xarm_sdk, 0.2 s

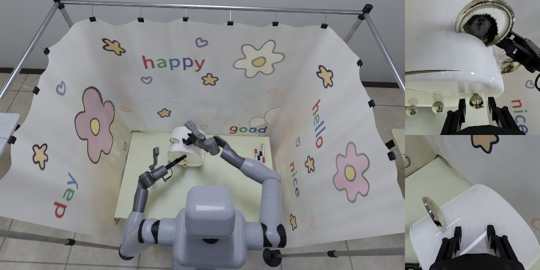R 550 137 248, 53 58 -62, 74 -67 0, 40. L 441 152 193, 66 -69 -28, -5 -42 91, 37. Camera -86 38 1427, 49 0 -87, 3 -100 1
right.set_servo_cartesian([549.7, 137.3, 248.3, 179.9, -51.5, 47.7])
right.set_gripper_position(470)
left.set_servo_cartesian([441.4, 152.4, 192.6, 107.2, -18.4, 38.1])
left.set_gripper_position(431)

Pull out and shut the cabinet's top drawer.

right.set_servo_cartesian([546.7, 132.4, 234.3, 180.0, -50.1, 47.6])
right.set_gripper_position(480)
left.set_servo_cartesian([441.4, 152.3, 192.6, 107.1, -18.4, 38.2])
left.set_gripper_position(429)
